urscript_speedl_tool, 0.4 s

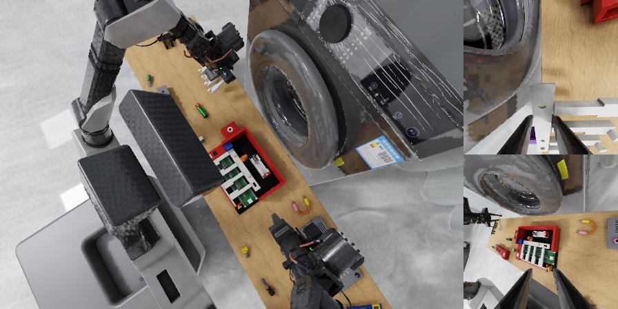R 118 601 -32, -17 82 55, 60 53 -60, 24. L -14 717 481, 28 91 31, -79 40 -46, 21. Camera 1167, 0 97 23, 100 0 0

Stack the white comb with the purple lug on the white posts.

speedl(in_tool([0.003, -0.100, 0.001, 0.39, 0.13, -0.12]), a=5) # right
rq_move(186) # right
speedl(in_tool([0.115, -0.013, -0.063, 0.18, 0.40, -0.06]), a=5) # left
rq_move(237) # left
